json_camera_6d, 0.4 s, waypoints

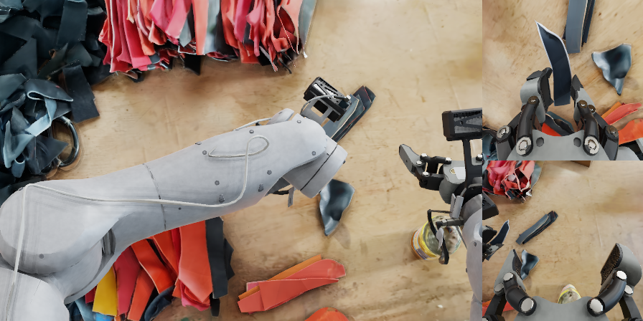R 297 -28 860, -10 -63 77, 99 -11 5, 121. L 87 -5 983, 5 1 100, 79 62 -5, 26. Camera 1025, 0 -27 -96
{"right": {"position": [0.297, -0.028, 0.860], "rotation": [-0.053, -0.771, -0.634, 0.993, -0.108, 0.047], "gripper": 0.121}, "left": {"position": [0.087, -0.005, 0.983], "rotation": [0.616, -0.788, -0.021, 0.786, 0.616, -0.048], "gripper": 0.026}}

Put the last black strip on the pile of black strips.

{"right": {"position": [0.297, -0.028, 0.860], "rotation": [-0.053, -0.771, -0.634, 0.993, -0.108, 0.047], "gripper": 0.121}, "left": {"position": [0.130, -0.044, 0.998], "rotation": [0.627, -0.761, -0.167, 0.766, 0.641, -0.045], "gripper": 0.024}}
